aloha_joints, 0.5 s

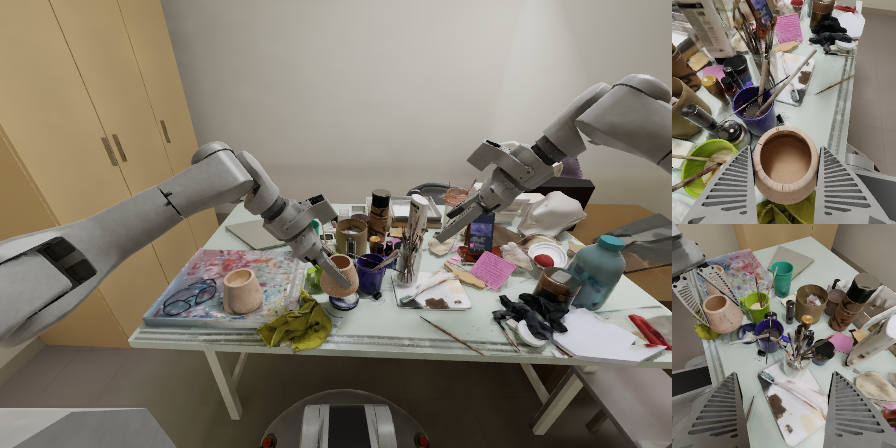R joints -28 -63 -39 -96 18 -55 77, 344 -251 246, 28 50 -82, 87 -50 0, 119. L joints 32 43 50 -107 -22 63 -56, 297 15 142, 16 -55 -82, -96 -28 0, 87. Base. Camera -237 25 593, 86 0 -50, 0 -100 -1
[0.557, 0.753, 0.876, -1.866, -0.379, 1.100, -0.974, 0.73, -0.486, -1.105, -0.679, -1.675, 0.312, -0.968, 1.342, 0.99, 0.000, 0.000, 0.000]

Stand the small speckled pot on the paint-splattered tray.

[0.551, 0.813, 0.777, -1.870, -0.461, 1.218, -0.904, 0.38, -0.486, -1.105, -0.679, -1.675, 0.312, -0.968, 1.342, 0.99, 0.000, 0.000, 0.000]
